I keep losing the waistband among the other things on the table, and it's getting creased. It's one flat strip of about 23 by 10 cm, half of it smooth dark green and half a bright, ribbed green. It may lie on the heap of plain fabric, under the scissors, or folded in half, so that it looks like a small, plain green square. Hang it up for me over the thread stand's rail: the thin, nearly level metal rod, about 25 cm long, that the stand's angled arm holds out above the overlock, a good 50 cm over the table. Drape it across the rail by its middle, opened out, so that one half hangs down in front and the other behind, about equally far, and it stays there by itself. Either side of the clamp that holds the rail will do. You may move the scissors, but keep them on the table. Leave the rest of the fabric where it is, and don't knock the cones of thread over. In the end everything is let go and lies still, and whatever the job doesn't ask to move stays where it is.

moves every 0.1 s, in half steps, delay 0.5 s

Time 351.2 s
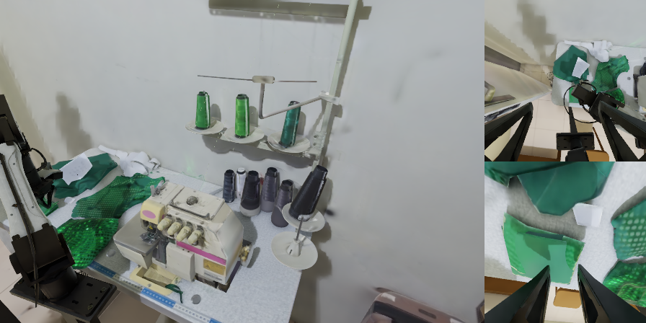C534 R335664414500600500599500488042 L310569431512587548596503471098

hold
hold
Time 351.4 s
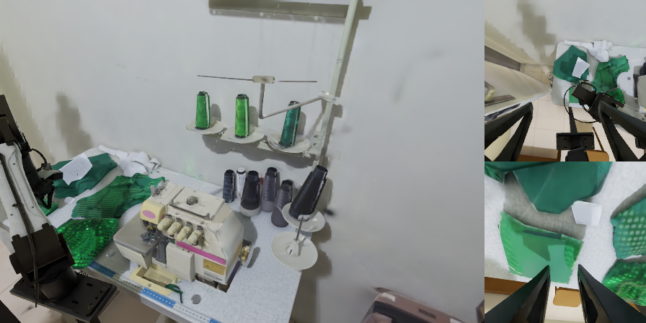C534 R335664413501600499599499488042 L310569431512587548596503471098

hold
R500506502
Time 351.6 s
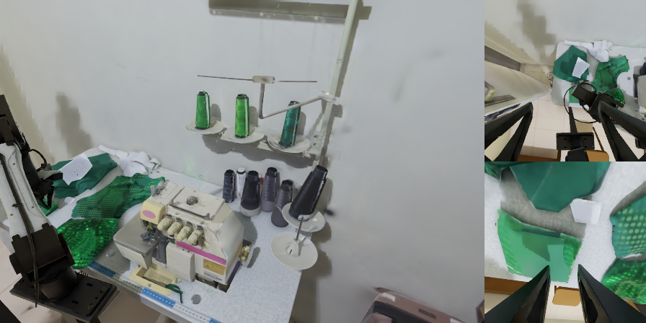C534 R335664413501600498599499488042 L310569431512587548596503471098

R500512500
R500516502
R500518502
R498518504
R498520504
R498520504
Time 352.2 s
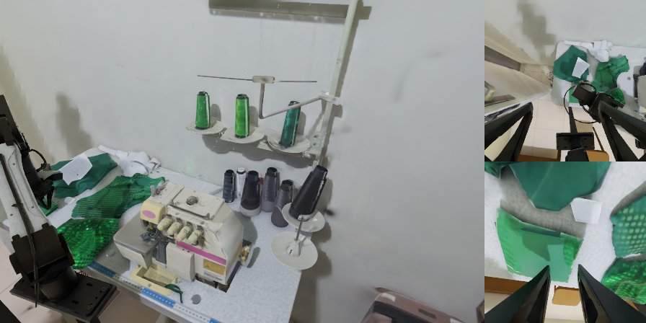C534 R335664413501600498599498489042 L310569431512587548596503471098

R498520502
R500522502
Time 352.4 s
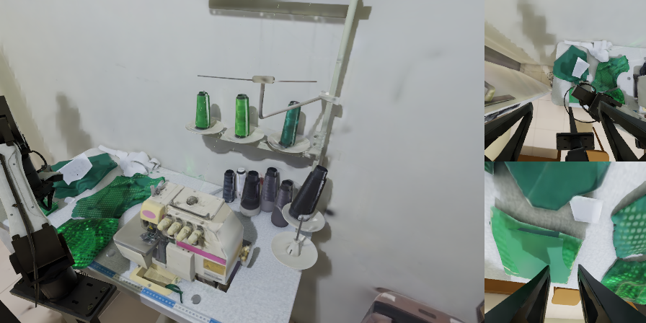C534 R336665412502600497599498489042 L310569431512587548596503471098

R500522500
R502526500
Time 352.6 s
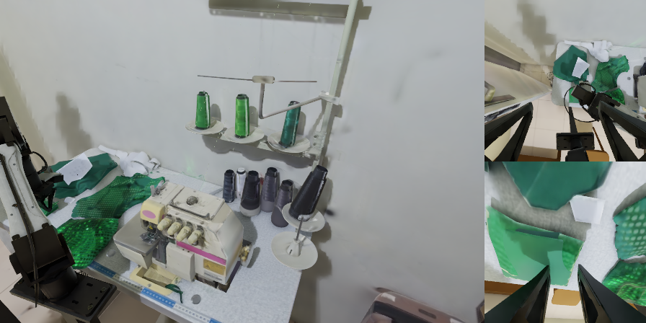C534 R335666412502600497599498489042 L310569431512587548596503471098

R502530500
R502534500
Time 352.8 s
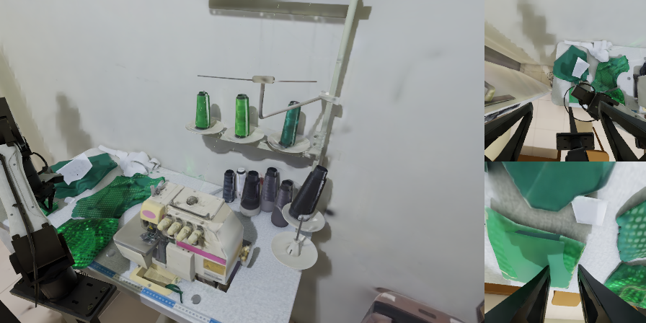C534 R335667413502600498599498489042 L310569431512587548596503471098

R500500500
R500500500
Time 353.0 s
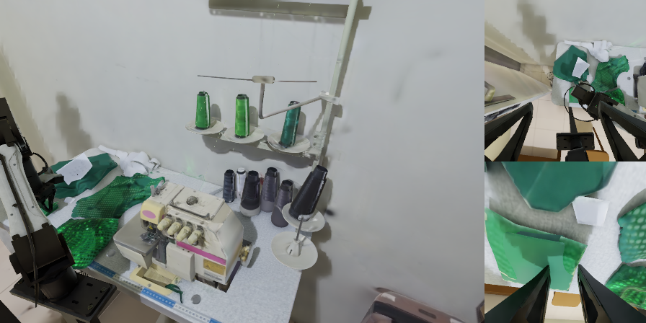C534 R335667413501600498599498489042 L310569431512587548596503471098

R500500500
hold
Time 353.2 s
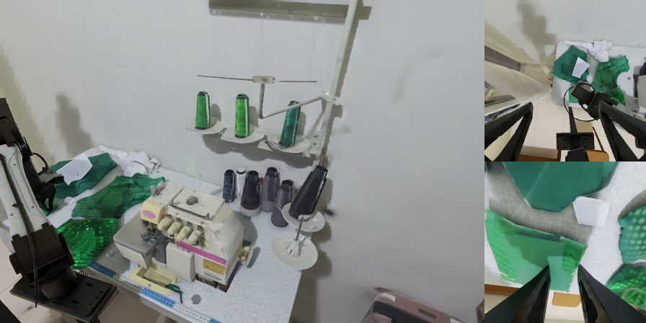C534 R335668413501600498599499489042 L310569431512587548596503471098

R500496500500500500460
R500492500500500500460
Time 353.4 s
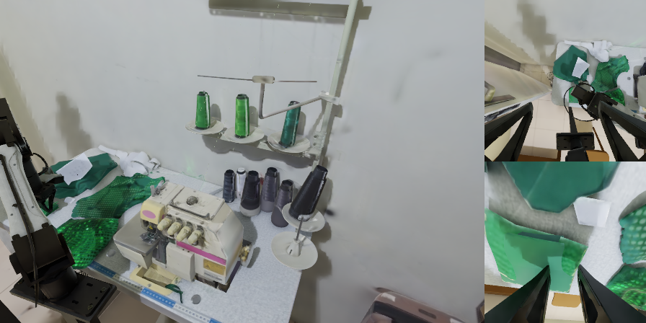C534 R335668413501600498599499489042 L310569431512587548596503471098

R500494500500500500480
R500494500500500500491
R500496500500500500491
R500494500502500500491
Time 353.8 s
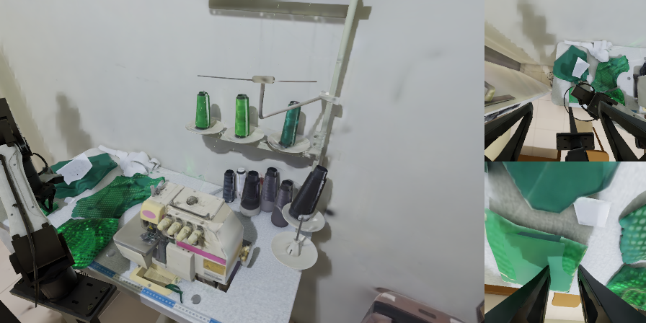C534 R335668413501600498599499489031 L310569431512587548596503471098

R500494502
R500496502
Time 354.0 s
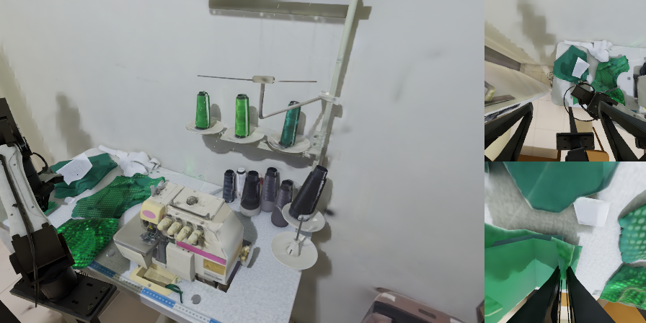C534 R335667413501600498599498489010 L310569431512587548596503471098

R500496502
R500496502
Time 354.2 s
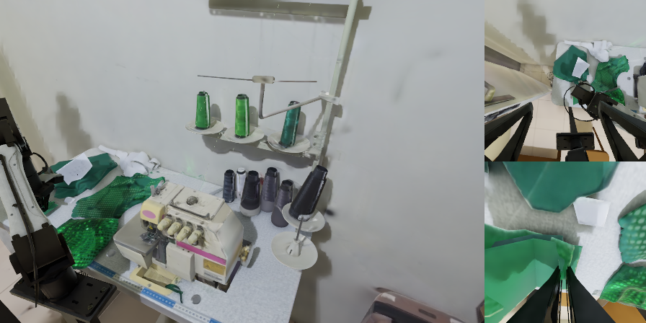C534 R335667413502600498599498489010 L310569431512587548596503471098

R500496502
R500496502
R500496502
R500496502
R500496502
R500496502
R500496502
R500496502
R500496502
R500496502
R500496502
R500496502
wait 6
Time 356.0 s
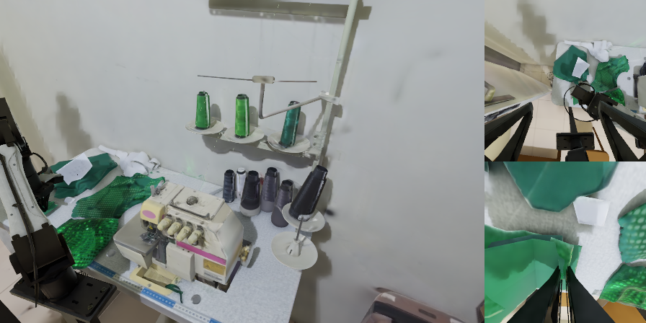C534 R335667413502600498599498489009 L310569431512587548596503471098

hold
hold
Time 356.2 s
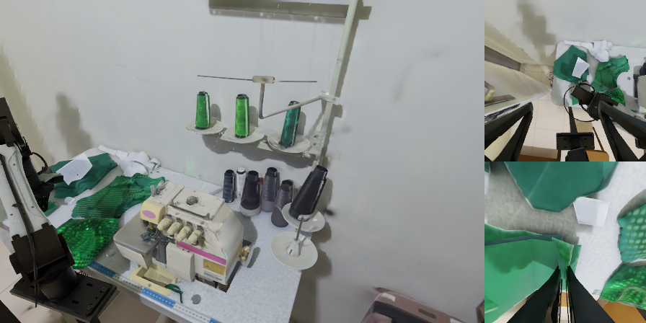C534 R335667413502600498599498489009 L310569431512587548596503471098

hold
hold
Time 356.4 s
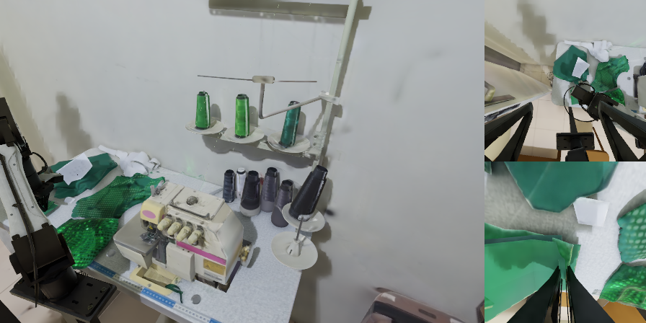C534 R335667413502600498599498489009 L310569431512587548596503471098

hold
R500498500498500500524
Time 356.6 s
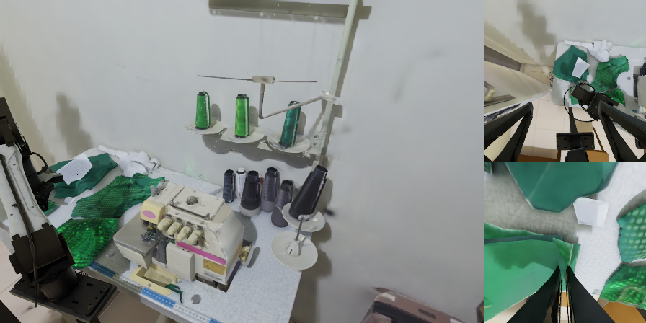C534 R335667413502600498599498489009 L310569431512587548596503471098

R500498500500500500524
R500492500500500500519
R500484500
R500478500
